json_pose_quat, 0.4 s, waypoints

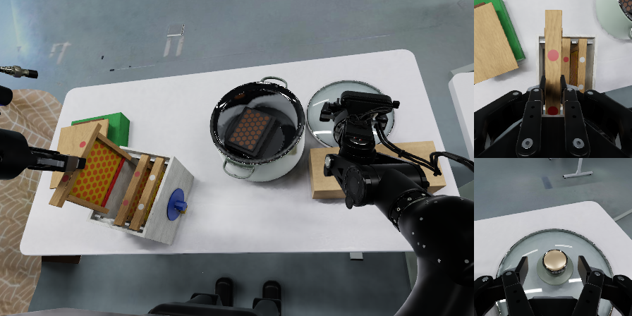R 585 -334 98, 82 -15 -56, -18 -98 0, 69. L 329 220 297, 29 -7 -95, -15 -99 3, 20. Camera 166 -195 726, 38 20 -90, 10 -98 -18
{"right": {"position": [0.585, -0.334, 0.098], "rotation": [0.042, 0.879, -0.082, 0.468], "gripper": 0.069}, "left": {"position": [0.329, 0.220, 0.297], "rotation": [0.026, 0.986, -0.073, 0.148], "gripper": 0.020}}

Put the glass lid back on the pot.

{"right": {"position": [0.585, -0.333, 0.097], "gripper": 0.070}, "left": {"position": [0.329, 0.222, 0.207], "rotation": [0.010, 0.986, -0.074, 0.150], "gripper": 0.000}}
